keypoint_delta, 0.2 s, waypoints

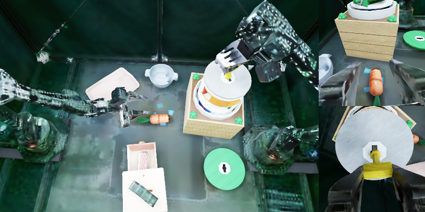R 222 557 375, 3 100 -1, -86 2 -51, 42. L -49 759 341, 96 22 17, 17 2 -99, 47. Camera 927, 0 91 41, 100 -1 0

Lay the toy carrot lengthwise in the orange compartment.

R501498498462501479534499522 L475533497497513488499514497
